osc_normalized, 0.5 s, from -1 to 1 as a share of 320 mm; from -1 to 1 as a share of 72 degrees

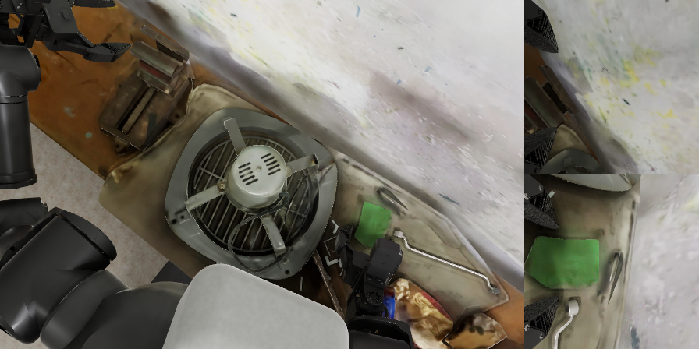R 383 -112 3, 67 21 -72, 30 -95 0, 85. L 379 547 215, 70 -40 -60, -50 -87 -1, 92. Camera 164 32 1105, 15 12 -98, 61 -79 0

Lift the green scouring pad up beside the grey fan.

[0.004, 0.000, 0.014, 0.002, 0.000, 0.001, -0.01, 0.000, 0.000, 0.000, 0.000, 0.000, 0.000, -1.00]
